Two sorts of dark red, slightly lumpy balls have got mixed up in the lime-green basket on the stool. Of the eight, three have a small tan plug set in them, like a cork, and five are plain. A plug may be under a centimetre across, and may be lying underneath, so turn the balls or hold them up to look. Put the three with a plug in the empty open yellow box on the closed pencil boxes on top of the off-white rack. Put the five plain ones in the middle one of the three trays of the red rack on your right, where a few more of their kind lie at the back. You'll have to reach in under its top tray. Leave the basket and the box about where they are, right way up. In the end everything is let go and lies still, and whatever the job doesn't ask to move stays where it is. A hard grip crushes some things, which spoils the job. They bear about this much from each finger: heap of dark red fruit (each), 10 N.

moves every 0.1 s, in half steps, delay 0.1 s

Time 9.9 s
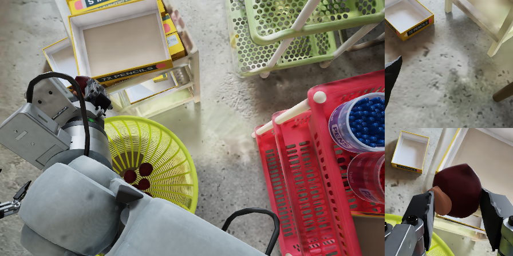C582 R446619293469569565580482557033e548556200 L371691245525558578596497471093e333645099

R505490503
hold
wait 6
R496512517499502504500e493506509
R488542556494510515500e481522533
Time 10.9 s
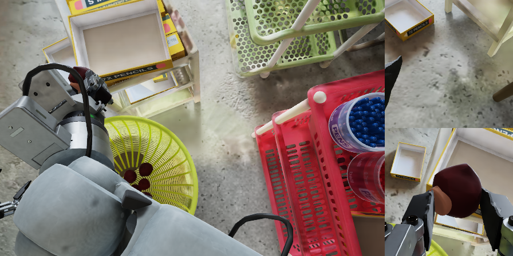C582 R446618294468568566581484556033e549558201 L371691245525558578596497471093e333645099

R485584603488518526500e464548560
R489620635486522530500e452568574
R501630643490524530500e450578572
R510620622495522523500e456574559
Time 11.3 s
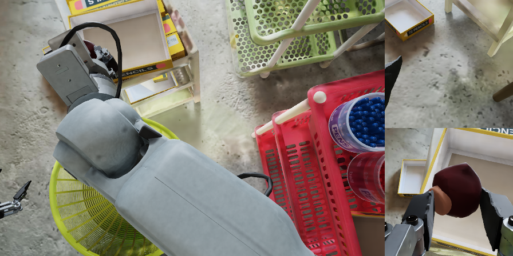C582 R442638318463566566589505545033e542566210 L371691245525558578596497471093e333645099

R512582579498514514500e471552537
R505536534499506506500e488522514
R501506510
hold
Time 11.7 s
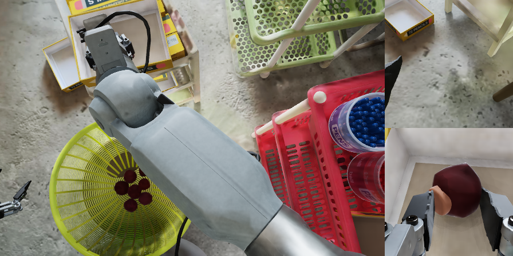C582 R444648328464564567591511539033e538574216 L371691245525558578596497471093e333645099

hold
hold
R498498500500500502519
R498498500500500500519
R498500498500500500514
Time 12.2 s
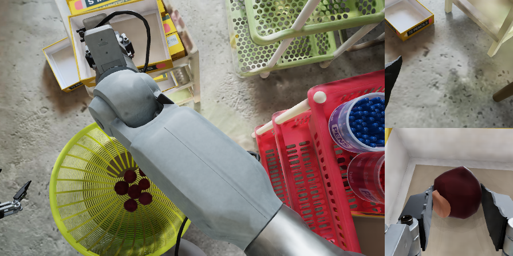C582 R444648328463564567591511539047e538574216 L371691245525558578596497471093e333645099

R498500498500500500505
hold
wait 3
R504486483498500500500e509486491
R515454437490498497500e528454468
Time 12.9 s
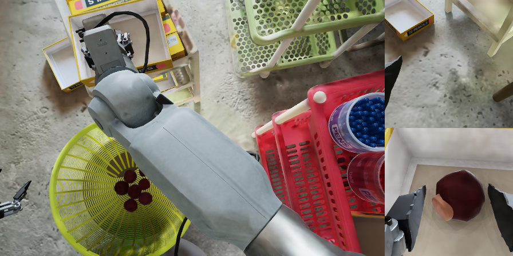C582 R444647326463565567591512539052e540571213 L371691245525558578596497471093e333645099

R527418379481494493500e549418434
R532398330478490489500e561402408
R530410302478486485500e562408396
R528436314482484484500e553430403
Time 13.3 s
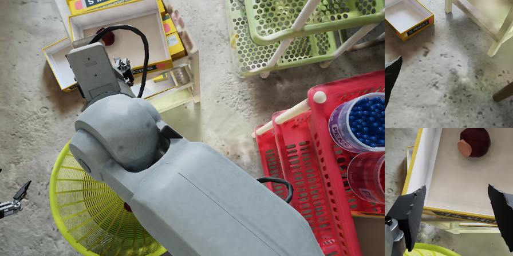C582 R450631295465577553590513541052e548558201 L371691245525558578596497471093e333645099

R520464372488488488500e535458432
R512488444495494495500e516484469
R506500487
R506502501
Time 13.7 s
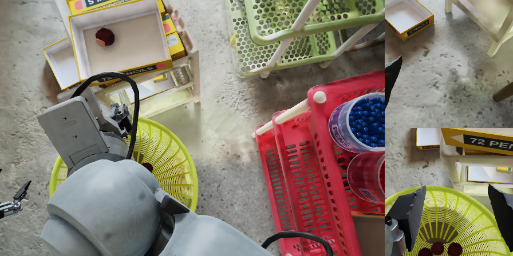C582 R452627279466581547588511546052e553551191 L371691245525558578596497471093e333645099

R502500500
hold
R498524500497498496500e493498507
R491586493491490491500e472500528
R487666478480482485500e447506554
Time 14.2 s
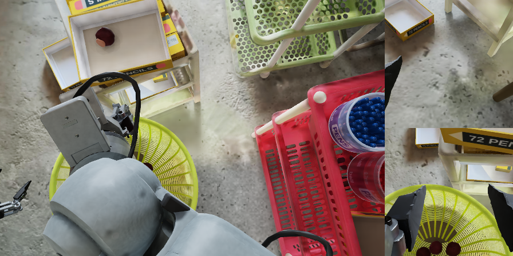C582 R451632278466583545587509549052e549551194 L371691245525558578596497471093e333645099

R497730454471474478500e426514571
R513756423466468475500e411522580
R534754398462466473500e404532579
R548722386462468473500e409536570
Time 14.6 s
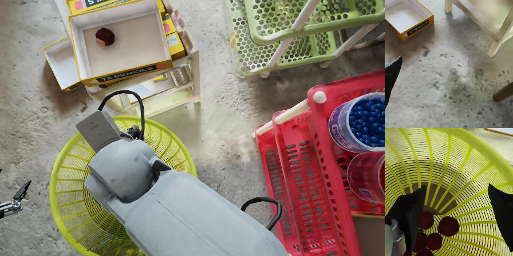C582 R452680264473595517575509565052e536554207 L371691245525558578596497471093e333645099

R552668397469474478500e425536553
R539600432480484487500e452524531
R518542473493494495500e480510513
R504510497
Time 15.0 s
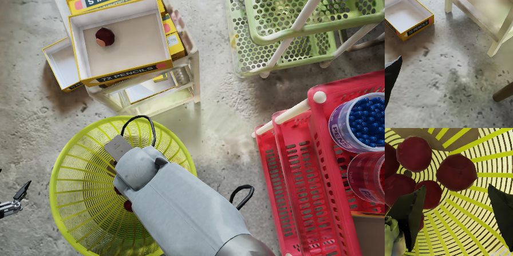C582 R459704249482598500567512573052e524559215 L371691245525558578596497471093e333645099

hold
hold
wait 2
R496528501e490520514
R486580502e475558536
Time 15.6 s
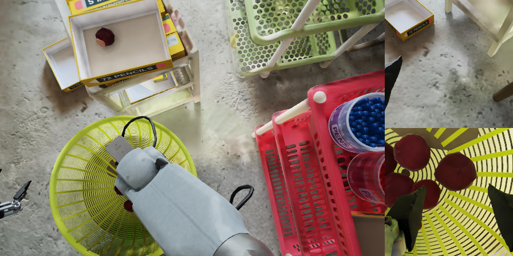C582 R459705249482598501567512573052e523562216 L371691245525558578596497471093e333645099

R488596498e470572541
R495558495e483544523
R498514502
R499500504
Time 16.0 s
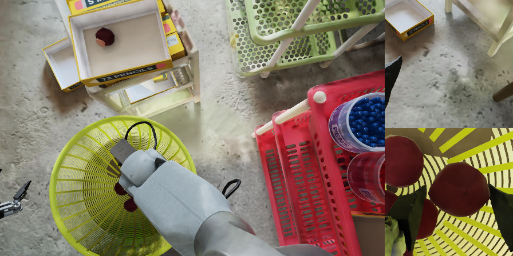C582 R457717248482598500567512573052e520569221 L371691245525558578596497471093e333645099

R499502504
hold
hold
R498500502500500500495
R498500502500500500495
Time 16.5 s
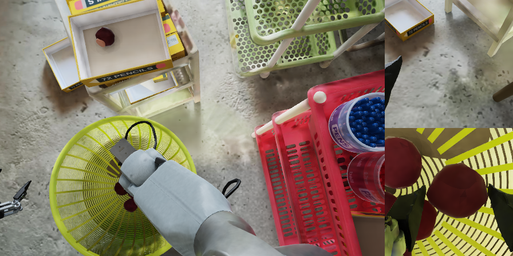C582 R457717249482598500567512573051e520569221 L371691245525558578596497471093e333645099

R498500500500500500492
R498500498498500500492
R498500498498500500492
R498500498500500500492
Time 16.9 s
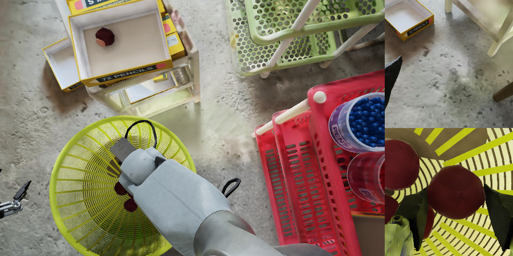C582 R457717249482598500567512573041e520569221 L371691245525558578596497471093e333645099

R500500498500500500493
R500500498500500500495
hold
hold
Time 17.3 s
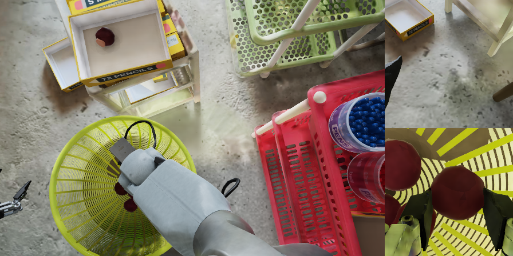C582 R457717249482598500567512573036e520567220 L371691245525558578596497471093e333645099

hold
R504488501502500498500e497488496
R514458502509502493500e495456482
R533420505518506483500e493416463
R552390496525508476500e491388439
R578374481528510470500e488372419
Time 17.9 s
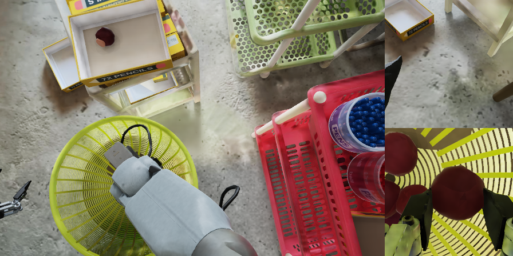C582 R463704249493599511571497570036e518555213 L371691245525558578596497471093e333645099

R602370463529512463500e488372401
R618374450528512459500e488384391
R617388445525512462500e490404392
R602412449520510469500e491428408
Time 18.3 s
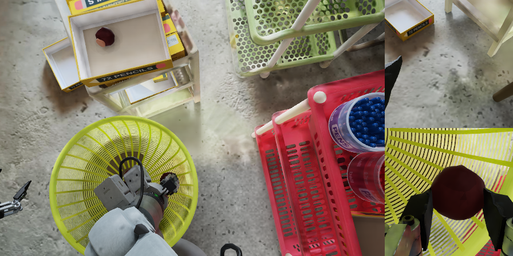C582 R489676240523592530573463558036e516533194 L371691245525558578596497471093e333645099

R568446466513506480500e493458440
R530476485505502491500e498482474
R508492499
R503498504
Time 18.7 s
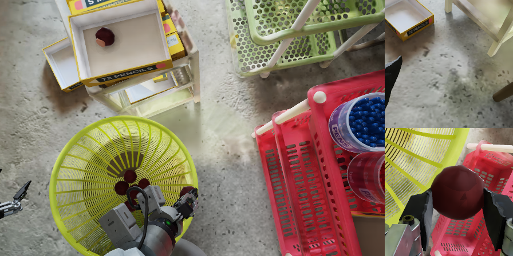C582 R495672237530590533571456555036e516527186 L371691245525558578596497471093e333645099

R501498504
R501498504
R501498504
R501498504
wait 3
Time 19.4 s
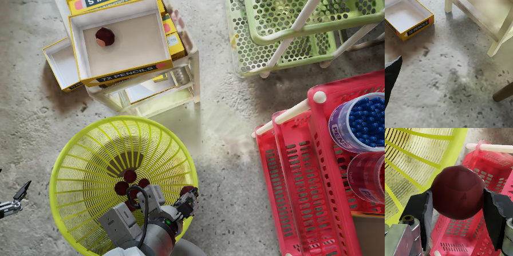C582 R495672237530590533571456555036e517527186 L371691245525558578596497471093e333645099

hold
R519502503502506500500e506502501
R566512511508522501500e521506503
R629522512516542498500e539514506
R689532491517558493500e554522512
R720538458517566489500e562528511
